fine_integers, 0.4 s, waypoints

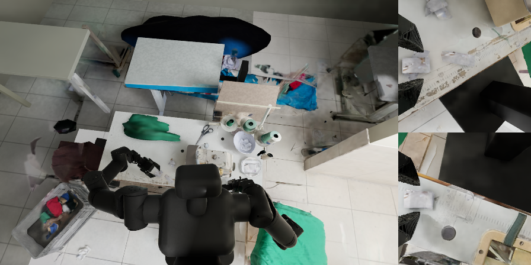R 111 -228 16, -3 14 -99, 98 20 -1, 42. L 227 291 48, -30 -40 -87, -81 58 1, 43. Camera 16 -14 1451, 34 0 -94, -2 -100 -1
11061,-22754,1616,-19174,-23416,-1264,4239,22660,29110,4759,12153,-23604,3134,4291

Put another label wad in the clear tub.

11180,-22662,1252,-19206,-23457,-1349,1894,22681,29094,4774,12172,-23590,3139,4434
